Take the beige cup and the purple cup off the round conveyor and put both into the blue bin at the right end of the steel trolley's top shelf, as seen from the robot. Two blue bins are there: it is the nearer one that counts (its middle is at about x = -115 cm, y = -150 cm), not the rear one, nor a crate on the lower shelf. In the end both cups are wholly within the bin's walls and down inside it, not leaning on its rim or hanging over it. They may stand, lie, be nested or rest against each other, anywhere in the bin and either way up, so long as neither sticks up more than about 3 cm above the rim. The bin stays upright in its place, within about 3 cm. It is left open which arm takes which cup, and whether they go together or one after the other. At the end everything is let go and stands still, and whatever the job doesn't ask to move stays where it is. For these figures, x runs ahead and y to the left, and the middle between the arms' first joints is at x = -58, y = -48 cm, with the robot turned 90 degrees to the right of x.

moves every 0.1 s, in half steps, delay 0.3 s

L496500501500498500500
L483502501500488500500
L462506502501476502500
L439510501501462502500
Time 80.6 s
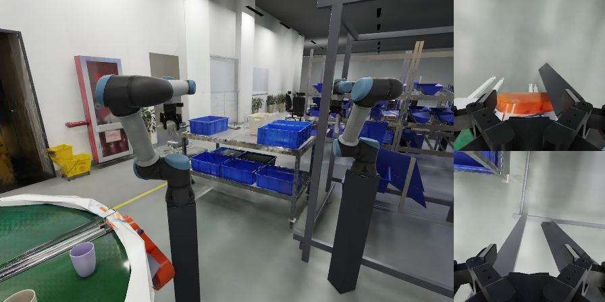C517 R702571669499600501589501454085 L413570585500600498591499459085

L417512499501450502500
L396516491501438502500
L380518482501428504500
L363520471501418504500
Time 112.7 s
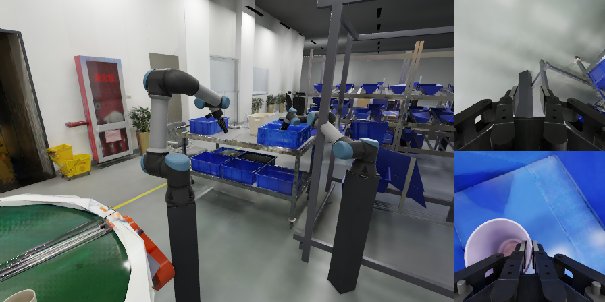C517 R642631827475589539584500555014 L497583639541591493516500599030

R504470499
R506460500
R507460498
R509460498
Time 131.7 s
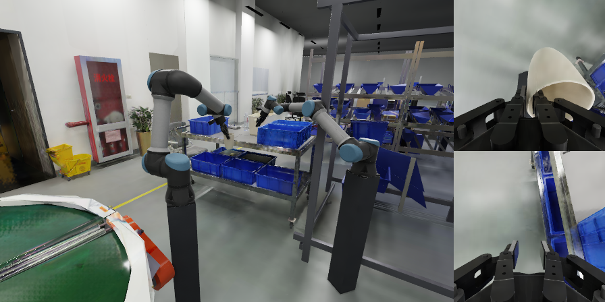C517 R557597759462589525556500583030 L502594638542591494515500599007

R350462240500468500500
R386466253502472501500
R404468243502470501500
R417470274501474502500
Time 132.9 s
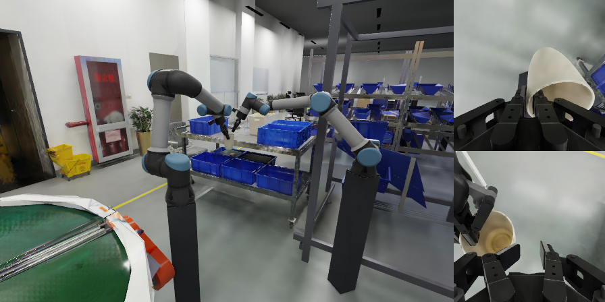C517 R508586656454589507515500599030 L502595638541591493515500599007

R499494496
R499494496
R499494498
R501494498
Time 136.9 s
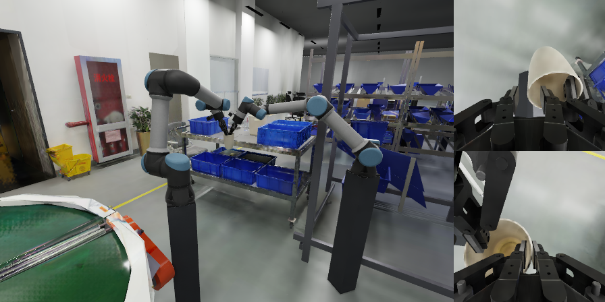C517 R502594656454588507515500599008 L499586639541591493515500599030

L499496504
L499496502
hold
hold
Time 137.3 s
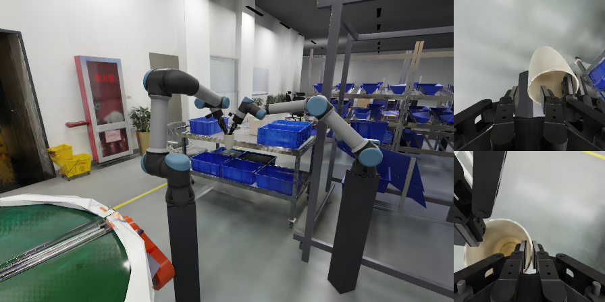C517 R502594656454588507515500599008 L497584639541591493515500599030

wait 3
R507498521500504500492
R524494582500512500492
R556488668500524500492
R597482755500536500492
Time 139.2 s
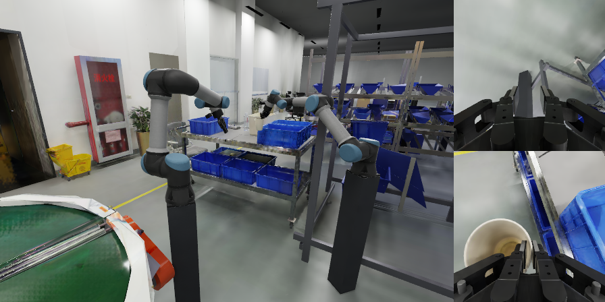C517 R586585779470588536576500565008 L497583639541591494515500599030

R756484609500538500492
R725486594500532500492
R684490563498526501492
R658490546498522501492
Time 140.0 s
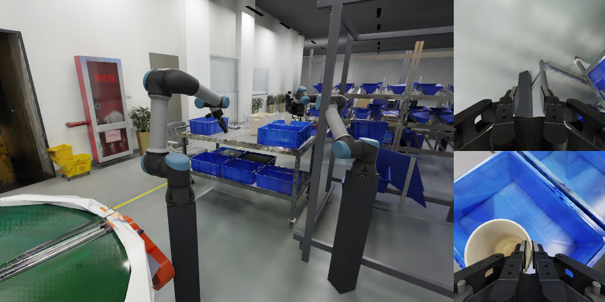C517 R670580819487589545596500527008 L497583639541591494515500599030

R504498499
R504498499
R502496501
R502494501
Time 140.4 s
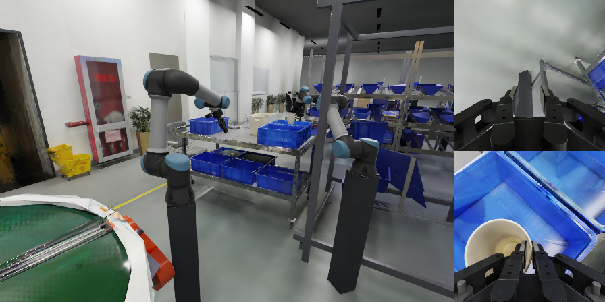C517 R672579820488589545597500526008 L497583639541591494515500599030

hold
hold
hold
hold
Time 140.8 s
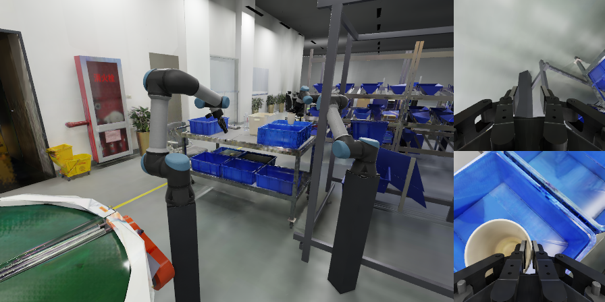C517 R673579820488589545597500526008 L497583639541591494515500599030

R497528512
R492602541
R486694569
R482756578
R480756561
R486690535
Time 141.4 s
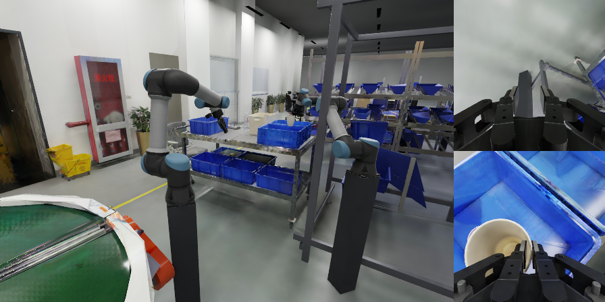C517 R672594826488588545597500526008 L497583639541591494515500599030

R492596514
R495530503
R496506501
R496508499
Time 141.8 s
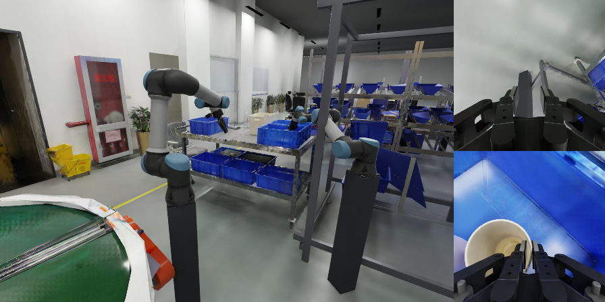C517 R670630834488588545597500526008 L497583639541591494515500599030

R496506499
R496508499
R496506499
R498504499
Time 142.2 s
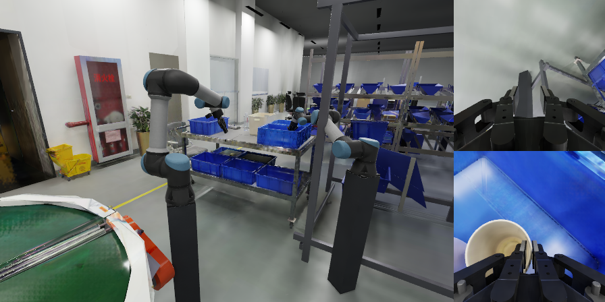C517 R670630835488588545597500526008 L497583639541591494515500599030

hold
hold
hold
R501500498500500500523
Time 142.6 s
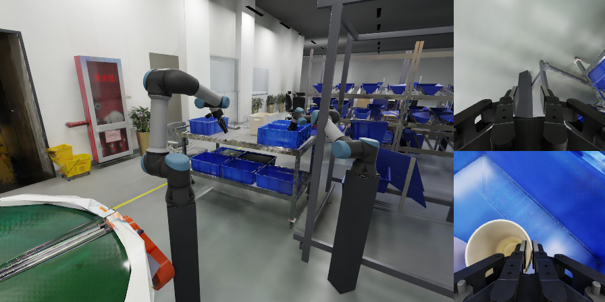C517 R669630834488588545597500526008 L497583639541591494515500599030

R501498498500500500523
R501496498500500500522
R500492500502500501510
R501480498
R501468496
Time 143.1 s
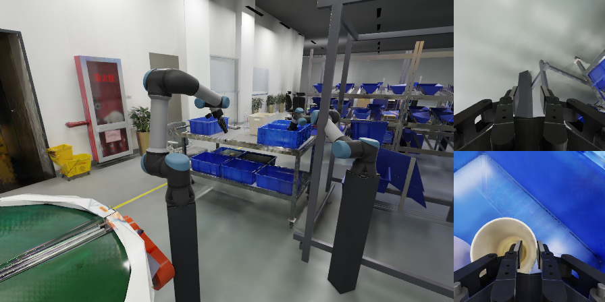C517 R669631834488589545597500526030 L497583639541591494515500599030

R501460496
R502460494
R504460495
R503464497
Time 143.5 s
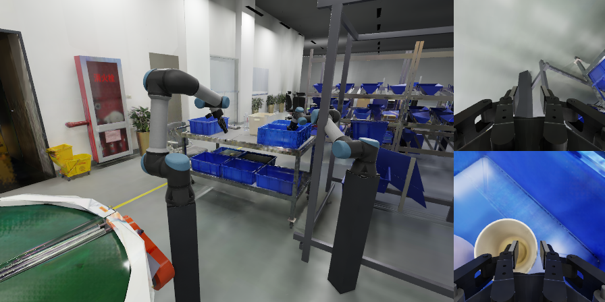C517 R669628834487588545597500526030 L497583639541591494515500599030

R503466497
R503464497
R504458495
R504458495
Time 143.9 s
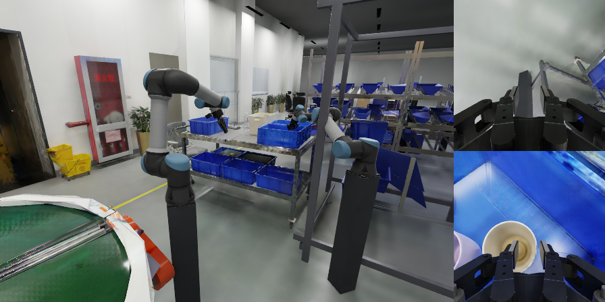C517 R669623833487588545597500526030 L497583639541591494515500599030

R504458495
R505466497
R505466497
R505464497
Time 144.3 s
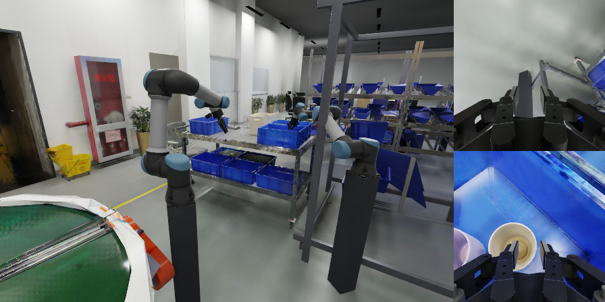C517 R670618832487588545597500526030 L497583639541591494515500599030

R506456495
R505456497
R505456497
R505464497
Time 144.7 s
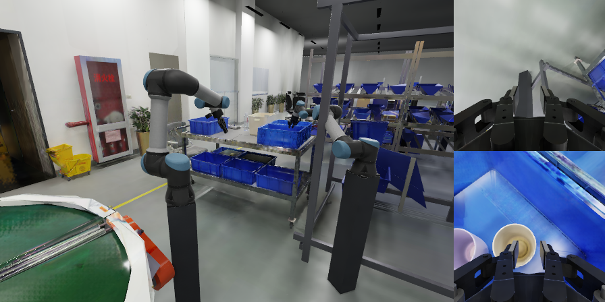C517 R670612831487589545597501526030 L497583639541591494515500599030

R505476497
R504484499
R504490501
R504490501
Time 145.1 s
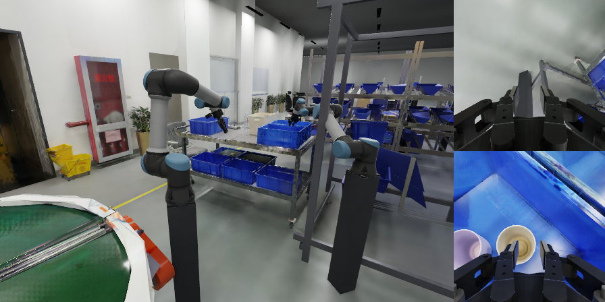C517 R670607830487588545597501526030 L497583639541591494515500599030

R504490501
R504492501
R504494501
hold
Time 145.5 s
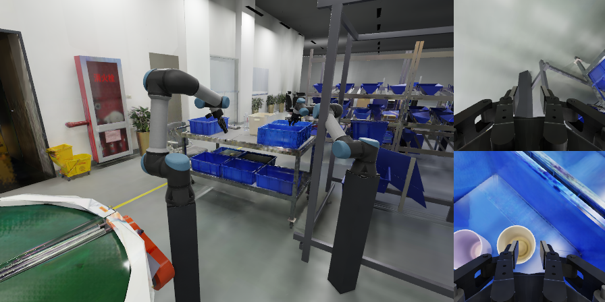C517 R670607830487588545597500526030 L497583639541591494515500599030

hold
hold
hold
hold
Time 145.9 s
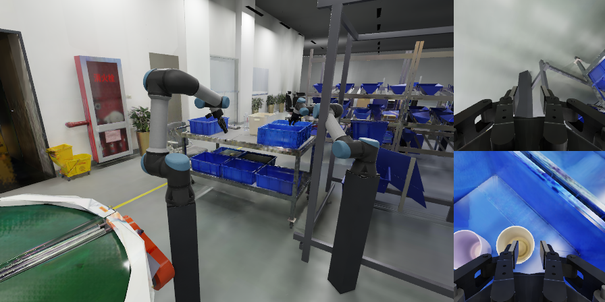C517 R670606830487588545597500526030 L497583639541591494515500599030

hold
hold
hold
hold
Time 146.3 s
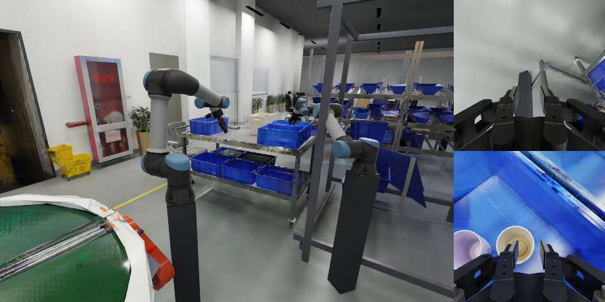C517 R670606830487588545597500526030 L497583639541591494515500599030

hold
hold
hold
hold
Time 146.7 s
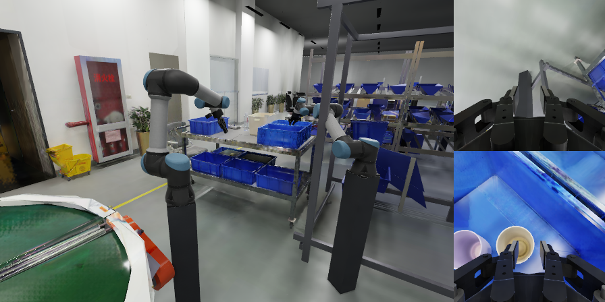C517 R670606830487588545597500526030 L497583639541591494515500599030

hold
hold
hold
hold
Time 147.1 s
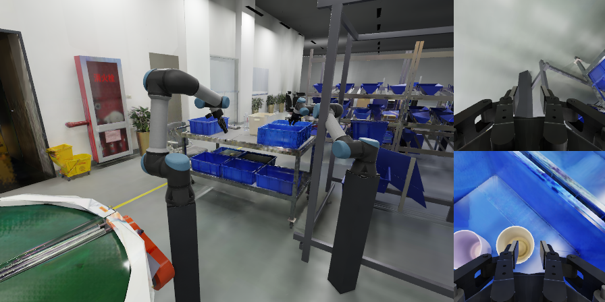C517 R670606830487588545597500526030 L497583639541591494515500599030

done
